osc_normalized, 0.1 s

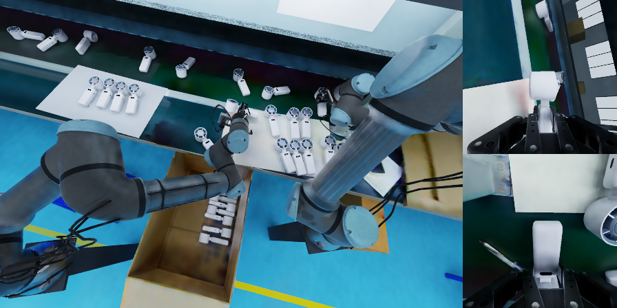R 611 -705 50, 48 -12 -87, 24 97 0, 42. L 567 -248 76, 85 -21 -49, 42 -32 85, 24. Camera 19 -95 769, 41 -11 -90, -12 -99 6

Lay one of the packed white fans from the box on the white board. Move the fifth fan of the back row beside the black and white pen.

[0.000, 0.000, 0.000, 0.000, 0.000, 0.000, 0.98, 0.000, 0.000, 0.000, -0.003, 0.003, -0.002, 1.00]
